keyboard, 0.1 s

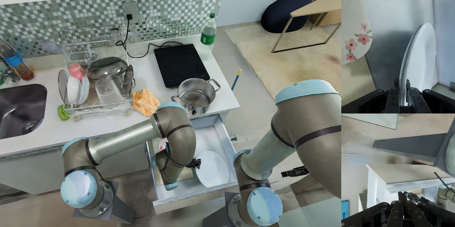R 550 906 258, -53 85 3, -81 -50 -32, 0. L 201 1263 403, 57 81 -11, 82 -58 -2, 12. Camera 949, 2 84 55, 100 -2 0

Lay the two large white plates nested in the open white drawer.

L> a1 f4 x12
